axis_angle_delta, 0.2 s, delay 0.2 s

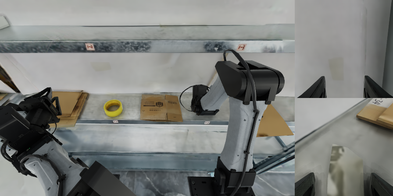R 412 -337 12, 55 -71 -44, -80 -61 0, 62. L 229 369 238, 98 18 0, 0 1 100, 43. Camera -94 12 547, 71 3 -70, 3 -100 -1

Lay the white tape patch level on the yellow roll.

right position: -0.2 0.1 -0.3; rotation: -0.06 0.99 -0.13 0.9; gripper: 5.1
left rotation: -0.27 0.95 -0.14 0.1; gripper: 4.4
